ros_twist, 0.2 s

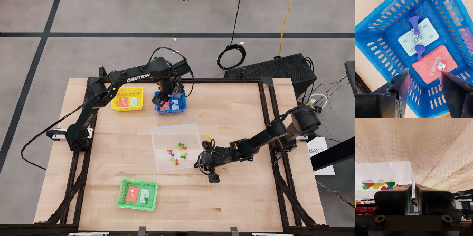R -96 -74 32, -12 77 -63, -99 -13 2, 2. L 233 56 79, 3 -7 -100, -87 50 -6, 29. Camera -315 5 1036, 41 1 -91, 1 -100 -1

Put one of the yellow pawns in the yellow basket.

right_twist: {linear: {x: 0.000, y: 0.000, z: 0.000}, angular: {x: 0.00, y: 0.00, z: 0.00}}
right_gripper: {position: 0.000}
left_twist: {linear: {x: -0.004, y: -0.002, z: 0.049}, angular: {x: 0.00, y: 0.00, z: 0.00}}
left_gripper: {position: 0.029}
